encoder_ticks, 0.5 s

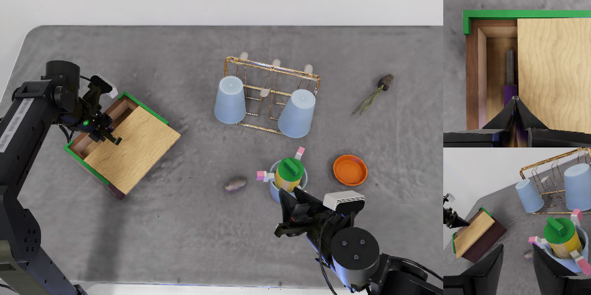R joints 59 40 30 -10 28 43, 221 -110 224, 81 47 -35, 24 -81 -53, 31. L joints 3 104 87 -55 13 39, 412 289 119, 27 -20 -94, -61 -79 0, 0. Camera 1 -6 864, 44 3 -90, 2 -100 -3
2723,2506,2390,1937,2370,2533,31,2084,3237,3036,1424,2192,2493,0

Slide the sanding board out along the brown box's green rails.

2781,2621,2447,2021,2344,2637,30,2084,3237,3036,1424,2192,2493,0
